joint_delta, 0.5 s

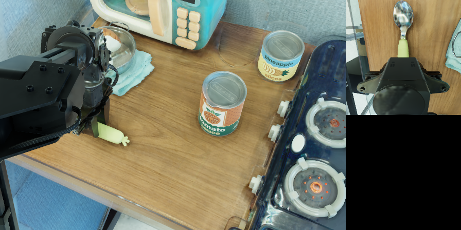R joints 22 17 21 2 59 -74, 273 117 25, -19 -2 -98, 98 8 -19, 20. Camera 33 -148 594, 46 25 -85, 48 -88 0

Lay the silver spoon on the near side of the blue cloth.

R504509508499485492480
